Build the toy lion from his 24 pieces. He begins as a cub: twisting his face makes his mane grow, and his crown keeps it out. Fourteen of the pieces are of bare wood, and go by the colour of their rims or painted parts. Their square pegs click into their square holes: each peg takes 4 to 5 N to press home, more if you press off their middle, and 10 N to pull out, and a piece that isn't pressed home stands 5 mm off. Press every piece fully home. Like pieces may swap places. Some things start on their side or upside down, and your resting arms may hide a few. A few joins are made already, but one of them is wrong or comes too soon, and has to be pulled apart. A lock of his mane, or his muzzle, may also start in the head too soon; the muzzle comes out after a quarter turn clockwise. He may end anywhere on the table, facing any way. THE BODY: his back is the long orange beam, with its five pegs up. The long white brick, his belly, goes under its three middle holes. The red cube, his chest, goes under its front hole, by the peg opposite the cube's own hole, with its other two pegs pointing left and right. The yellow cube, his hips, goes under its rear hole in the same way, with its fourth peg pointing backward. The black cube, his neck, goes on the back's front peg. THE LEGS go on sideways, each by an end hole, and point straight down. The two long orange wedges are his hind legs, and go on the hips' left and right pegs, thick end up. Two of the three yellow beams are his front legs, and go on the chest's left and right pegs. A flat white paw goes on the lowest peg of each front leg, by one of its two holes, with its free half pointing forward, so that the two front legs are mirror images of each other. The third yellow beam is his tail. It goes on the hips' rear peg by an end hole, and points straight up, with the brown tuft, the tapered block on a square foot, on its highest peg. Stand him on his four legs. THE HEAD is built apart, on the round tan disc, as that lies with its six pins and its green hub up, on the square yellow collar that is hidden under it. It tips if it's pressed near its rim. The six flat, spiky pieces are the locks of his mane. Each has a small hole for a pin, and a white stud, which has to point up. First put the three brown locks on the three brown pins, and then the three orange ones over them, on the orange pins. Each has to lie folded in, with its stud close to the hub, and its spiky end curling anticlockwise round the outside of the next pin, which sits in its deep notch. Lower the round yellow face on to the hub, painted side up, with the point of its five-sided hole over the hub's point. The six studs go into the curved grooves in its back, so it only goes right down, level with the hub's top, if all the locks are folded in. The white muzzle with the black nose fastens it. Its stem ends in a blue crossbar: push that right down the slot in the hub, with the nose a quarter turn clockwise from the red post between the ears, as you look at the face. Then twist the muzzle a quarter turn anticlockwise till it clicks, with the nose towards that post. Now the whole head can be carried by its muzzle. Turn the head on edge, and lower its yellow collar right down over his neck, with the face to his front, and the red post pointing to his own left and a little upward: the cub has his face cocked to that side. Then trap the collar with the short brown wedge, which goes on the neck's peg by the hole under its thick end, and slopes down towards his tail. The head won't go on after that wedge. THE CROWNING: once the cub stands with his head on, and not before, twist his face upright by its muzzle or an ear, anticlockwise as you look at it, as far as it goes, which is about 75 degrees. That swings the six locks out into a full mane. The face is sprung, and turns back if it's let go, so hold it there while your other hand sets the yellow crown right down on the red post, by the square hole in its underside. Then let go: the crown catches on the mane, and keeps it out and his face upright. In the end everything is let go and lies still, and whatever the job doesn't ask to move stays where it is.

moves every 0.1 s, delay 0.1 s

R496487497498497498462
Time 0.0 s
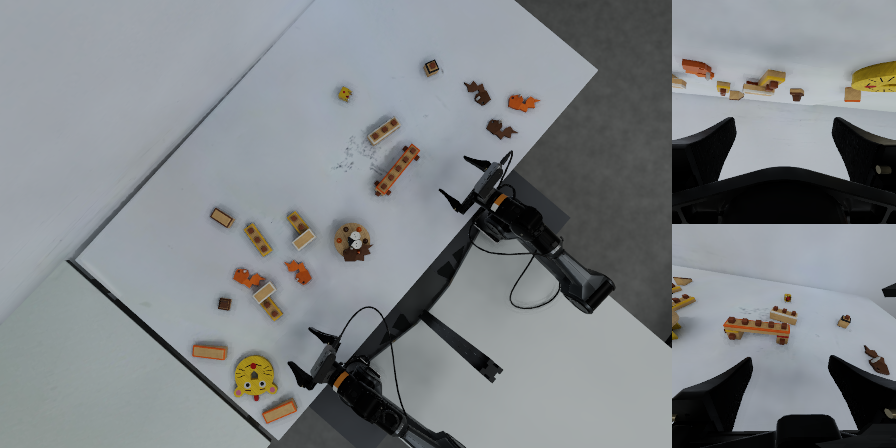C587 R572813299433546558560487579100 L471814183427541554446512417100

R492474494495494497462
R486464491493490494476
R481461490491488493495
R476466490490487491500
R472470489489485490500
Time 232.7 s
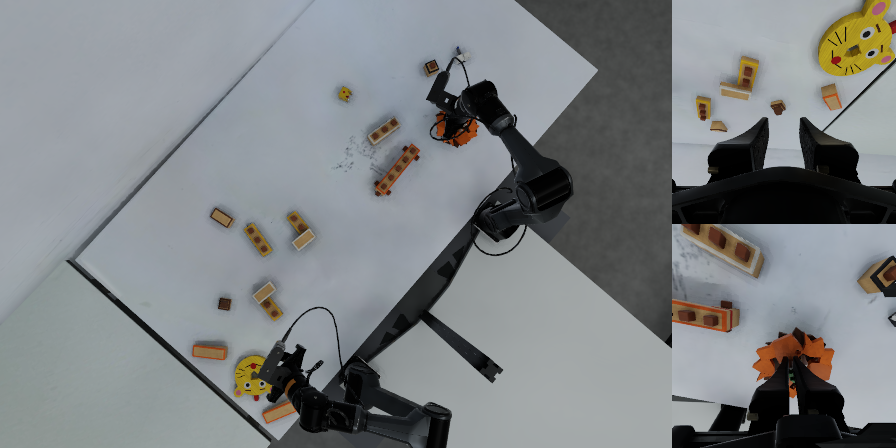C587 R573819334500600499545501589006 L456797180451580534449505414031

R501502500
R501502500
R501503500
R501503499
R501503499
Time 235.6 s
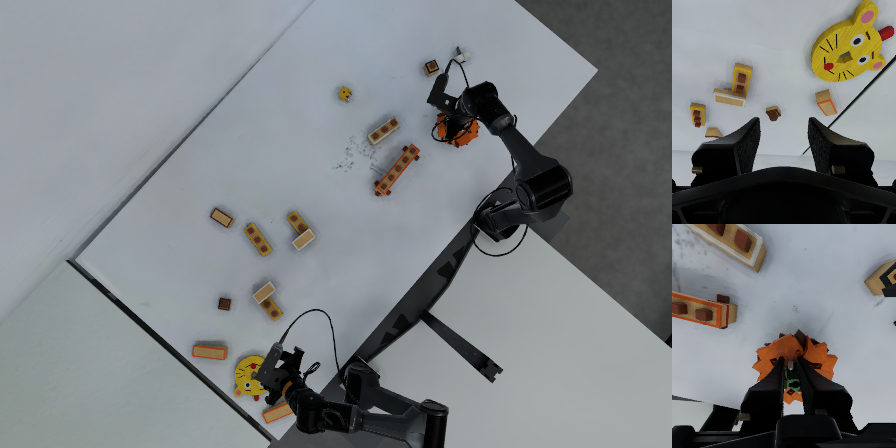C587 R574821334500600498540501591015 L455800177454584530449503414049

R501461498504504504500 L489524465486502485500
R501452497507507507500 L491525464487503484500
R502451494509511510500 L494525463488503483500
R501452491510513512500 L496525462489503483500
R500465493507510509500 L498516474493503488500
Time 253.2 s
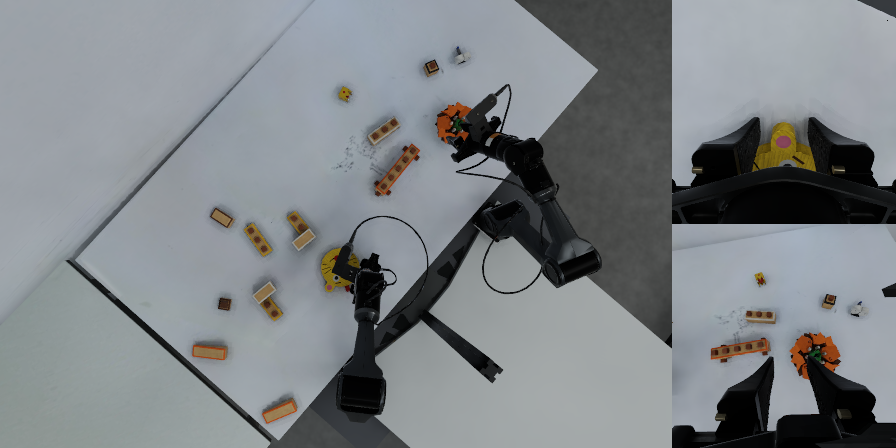C587 R569794322460585535574507567042 L516836225498600504465503407049

R468508488488493497500 L496472502
R467509486488493496500 L488467501503500499500
R466510483488492495500 L481466500503500498500
R466509482489493494500 L478467499504500498500
R467510480489493493500 L473470496505501498500
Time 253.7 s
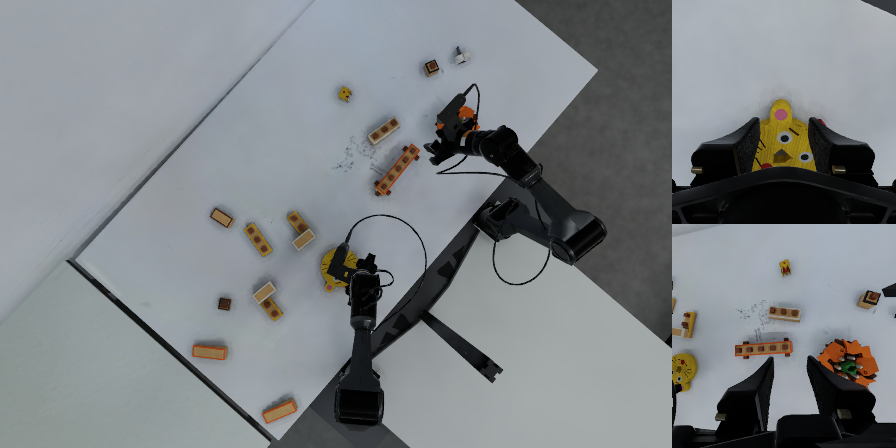C587 R554796316460590517566516573042 L512827226498600507464506407050

R467511477490493493500 L468473494507501498500
R469512477491493492500 L466476494507501497500
R471512474492494492500 L464478491508501498500
R472513473493494491500 L464480488508502500500
R473512472494494491500 L465481486508502501500
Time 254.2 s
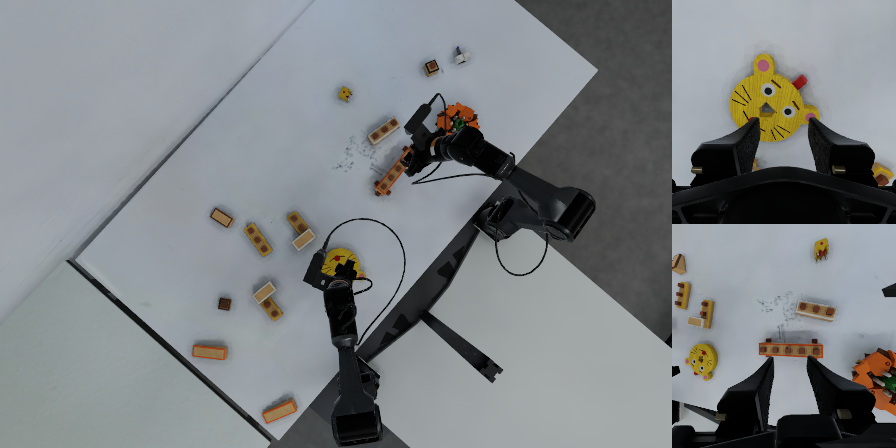C587 R539799306465594502560521577042 L498818224499599516464515408050

R475513471495495491500 L466482483508502502500
R476513469496495491500 L466482481508502503500
R478513469496495491500 L467482480509502503500
R480514468497495491500 L468483477509502505500
R482514466498495491500 L469483476509502507500
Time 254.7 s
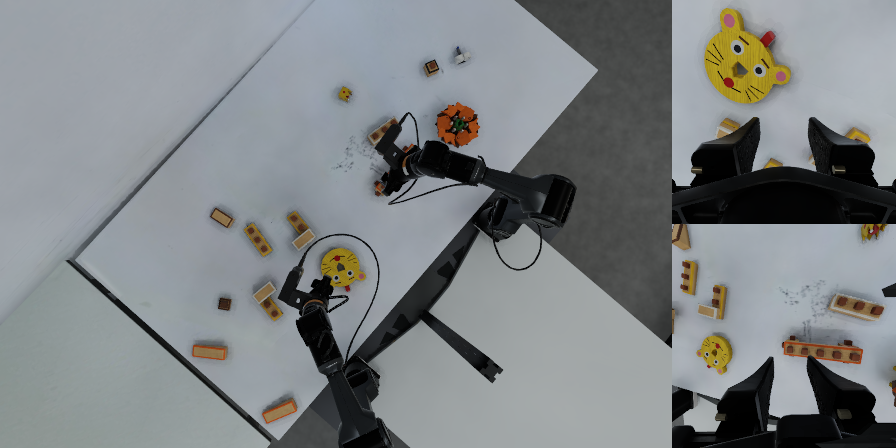C587 R528803293474596493556521580042 L482812217496597526461522411050

R483514466499495491500 L470483476509502508500
R485514465499495491500 L471483475508502510500
R486515464500495491500 L472484473508502511500
R488514465500496492500 L474485473507501512500
R490515464501496492500 L476485471506501514500
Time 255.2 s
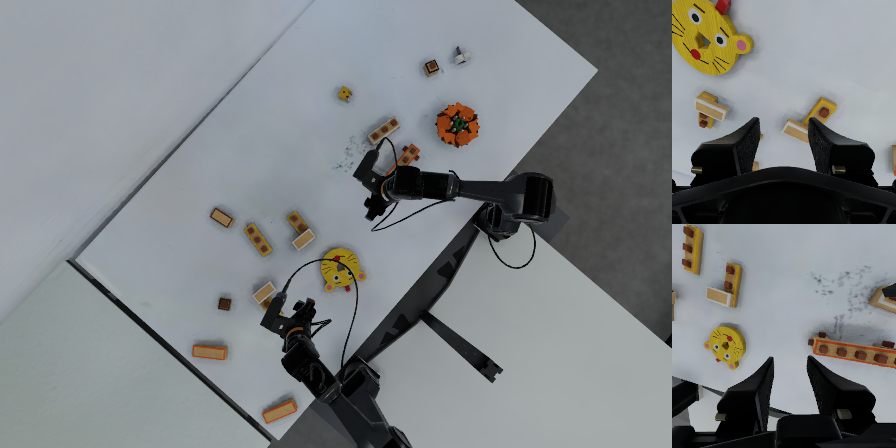C587 R520807277483598489552518584042 L470807205485593534457525413050

R491515463502496492500 L478485470505501515500
R493515464502496492500 L479486470504501515500
R495515464503496492500 L482487471502501516500
R497515463503496492500 L484487472501501516500
R498515463503496493500 L486487473500501516500
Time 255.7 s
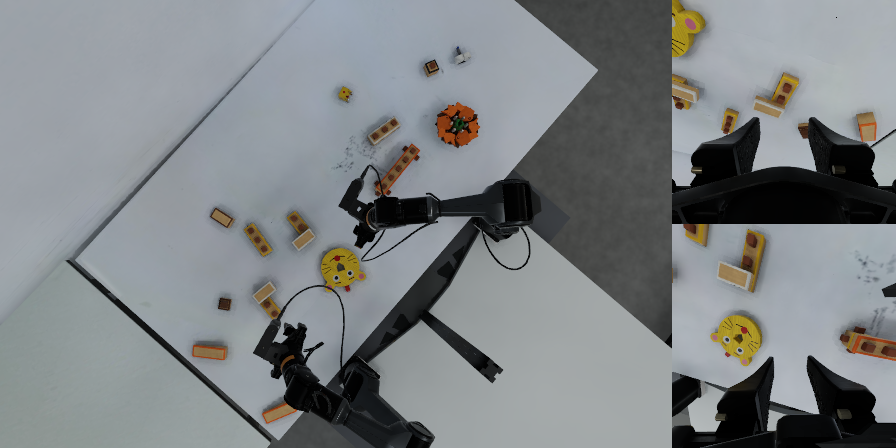C587 R515812261490599489548514587042 L461802192469588537452519414050

R500515463504496493500 L488487475499500515500
R501515463504496494500 L490488476498500514500
R502515464505497494500 L491489478498499513500
R505515464505497494500 L494491486499499509500
R506515468505497495500 L496493495501500506500
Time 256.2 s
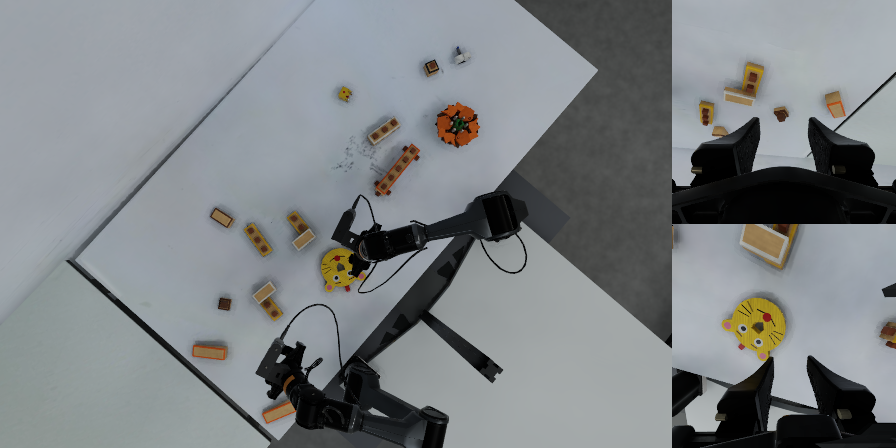C587 R513817243496600492544509589042 L457799181454583533449506414050

R506514473505497495500 L498494500502500504500
R506512479505498496500 L498495502502500503500
R506512485504498496500 L498495502502499502500
R506512489504499497500 L498495501502499502500
R505512493504499497500 L498495501
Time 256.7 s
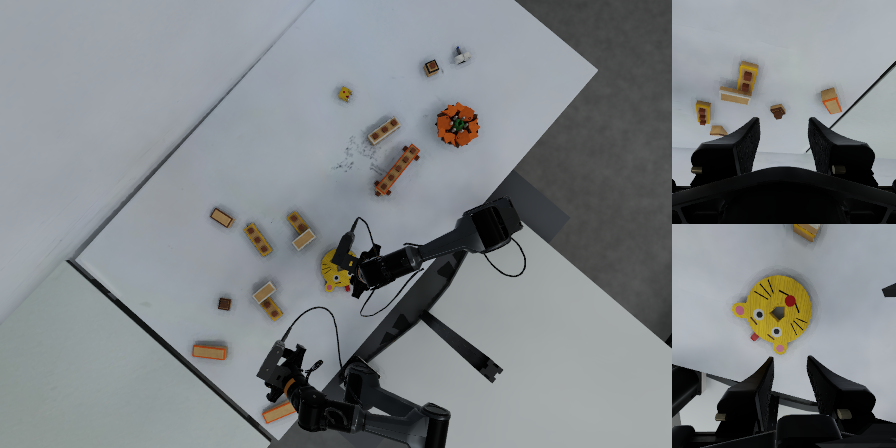C587 R515821232499600495541505591042 L456798180453582533448505414050

R504511495504499498500 L499495501
R503510496503499498500 L499495502
R503509496503499498500 L499495501
R503510496503499498500 L498495501
R503509496503499498500 L498495501
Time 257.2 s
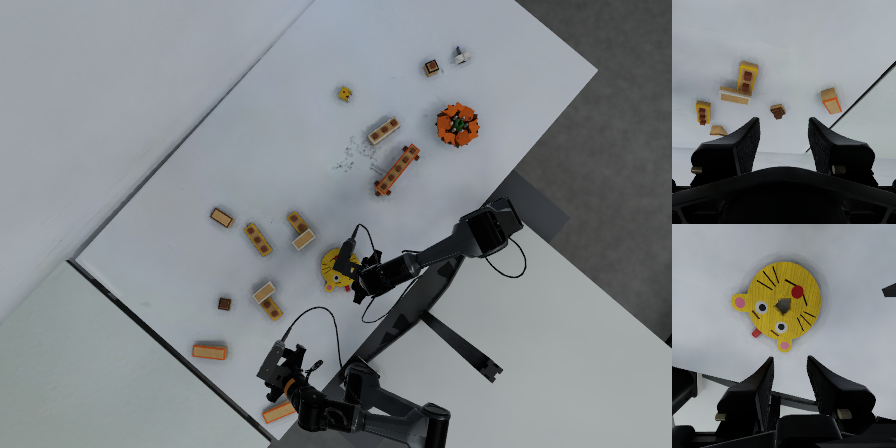C587 R516824229502600497541502591042 L456798180453582533448505414050

R502508498503499499500 L499495502
R501505500 L499495501
R500504502 L498495501
R501504503 L498495501
R501504503 L499495501
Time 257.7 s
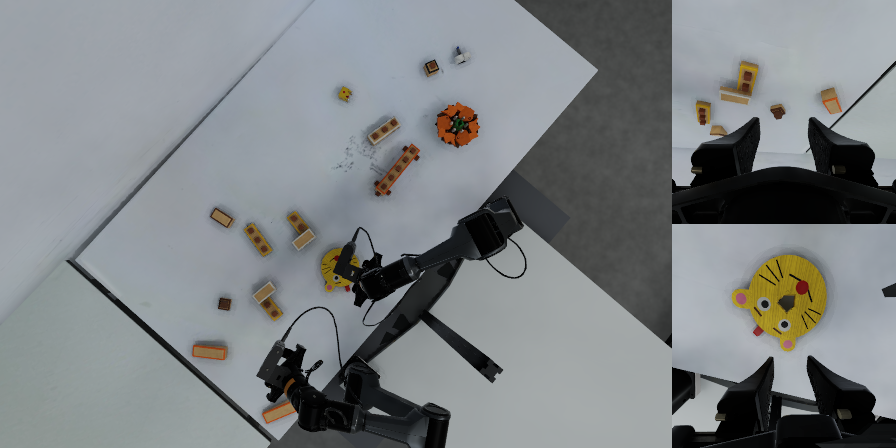C587 R517825227502600498540501592042 L456798180453582533448505414050

R501504503 L499495501
R501504503 L499495502
R501504503 L499495502
R501504502 L498495501
R501503501 L498495501
R501502501 L498495501
L499495501
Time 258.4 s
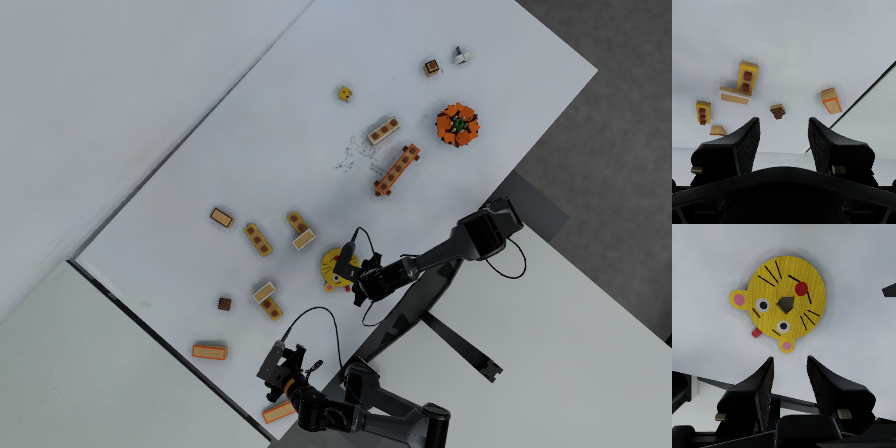C587 R517826228502600499540500592042 L456798180453582533448505414050

L499495501
L499495501
L499496501
L499496501
L499496501
L499496501
L499496501
L499496501
L499497501
L499498501
L499498500
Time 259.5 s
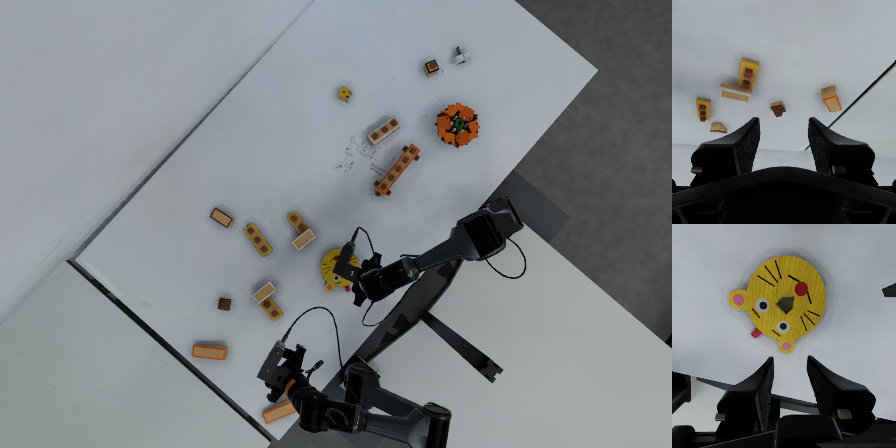C587 R517826228502600499540500592042 L456798180452581534449506414050

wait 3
R498509499
R495515499
R494519499499500499500
R495518500
R497515500
R499512501
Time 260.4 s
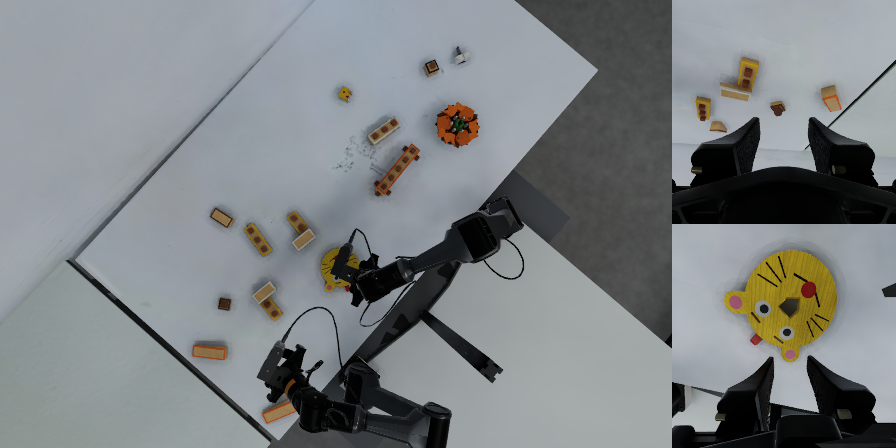C587 R515831227503600500539499592042 L456797180451580534449506414050

R500508501
R500508501
R500509500
R500508500
R501508501
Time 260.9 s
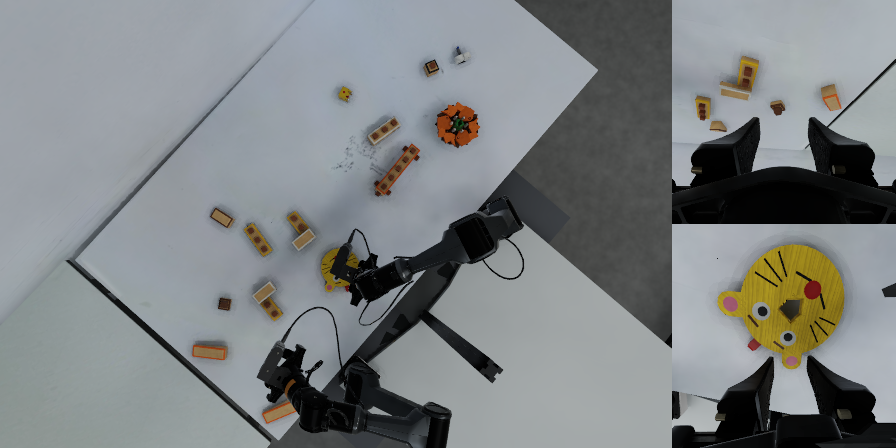C587 R515834227503600499539499592042 L456797180451580534449506414050

R501508501
R500506501
R500505501
R501503501
R501502501
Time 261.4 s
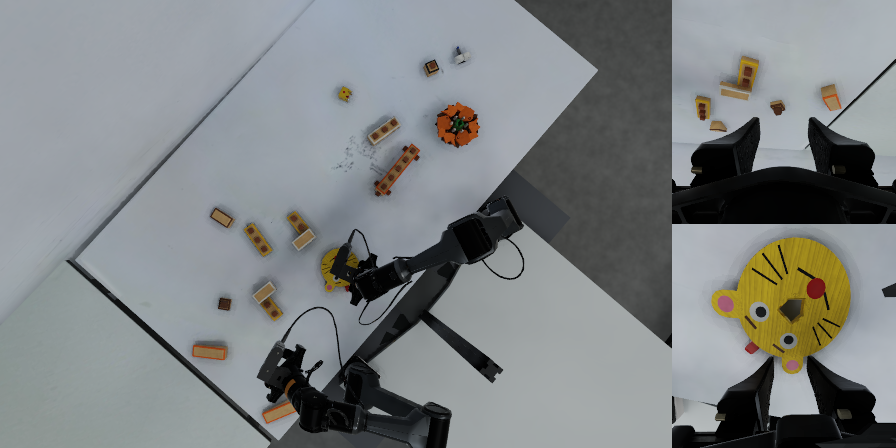C587 R515836227503600499539499592042 L456797180451580534449506414050

R501502501
hold
hold
hold
hold
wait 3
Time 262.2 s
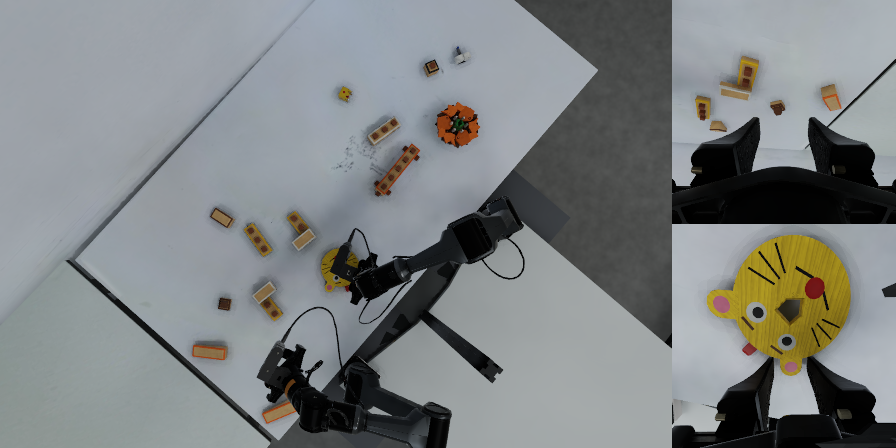C587 R515837227503600499540500592042 L456797180451580534449506414050

hold
R500499500500501501460
R500499500500501501460
R499499500500501500472
R499498500500500500476
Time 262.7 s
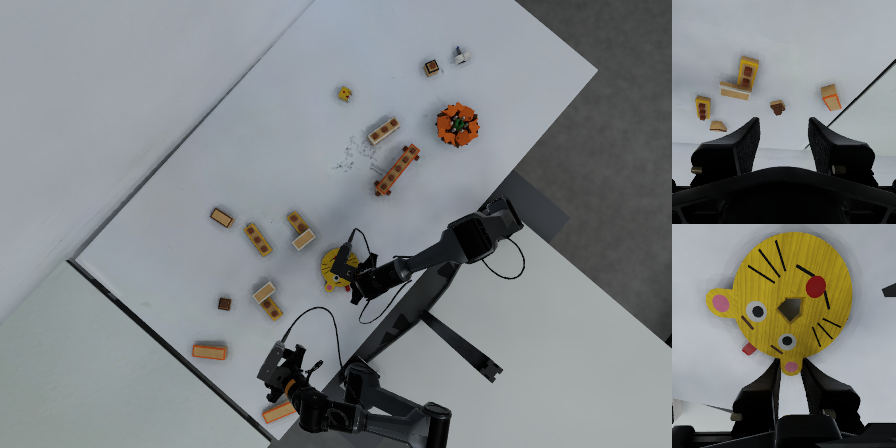C587 R515837227503600499540500592025 L456797180451580534449506414050

R499498500500500500476
R499498500500501500476
R499483502499502501490
R498468505499503502490
R495452513498507505490
R493443521497510507490
R492448531497515508490
R493457539497518507490
